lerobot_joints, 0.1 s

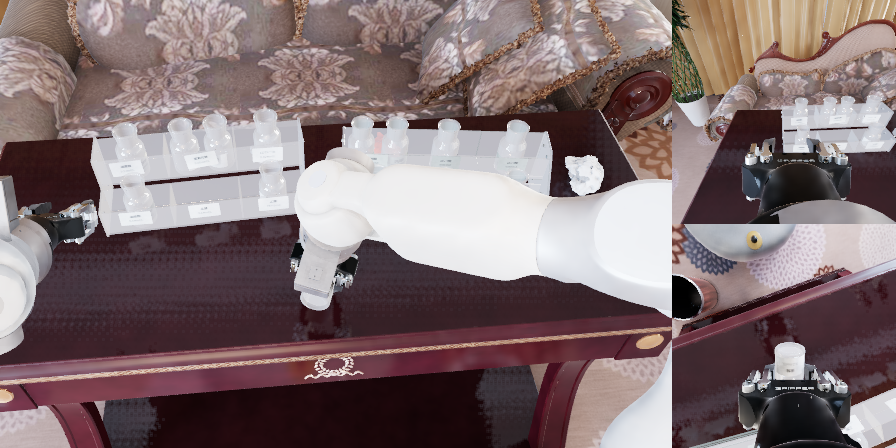R joints 55 74 -97 86 11 12 -54, 577 -9 22, 28 6 -96, 25 96 14, 45. L joints 127 15 -101 -120 -122 23 -54, 582 321 200, 85 7 -53, 8 -100 0, 53. Camera -3 -11 838, 65 -2 -76, -2 -100 1
{"right_j1.pos": 54.5, "right_j2.pos": 74.2, "right_j3.pos": -96.8, "right_j4.pos": 85.5, "right_j5.pos": 10.8, "right_j6.pos": 12.0, "right_j7.pos": -54.1, "right_grip.pos": 44, "left_j1.pos": 127.1, "left_j2.pos": 15.1, "left_j3.pos": -100.8, "left_j4.pos": -120.0, "left_j5.pos": -121.7, "left_j6.pos": 23.2, "left_j7.pos": -53.7, "left_grip.pos": 52}

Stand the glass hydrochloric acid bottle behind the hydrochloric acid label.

{"right_j1.pos": 55.7, "right_j2.pos": 74.4, "right_j3.pos": -96.1, "right_j4.pos": 85.3, "right_j5.pos": 12.6, "right_j6.pos": 11.5, "right_j7.pos": -55.7, "right_grip.pos": 0, "left_j1.pos": 127.1, "left_j2.pos": 15.1, "left_j3.pos": -100.8, "left_j4.pos": -120.0, "left_j5.pos": -121.7, "left_j6.pos": 23.2, "left_j7.pos": -53.7, "left_grip.pos": 52}
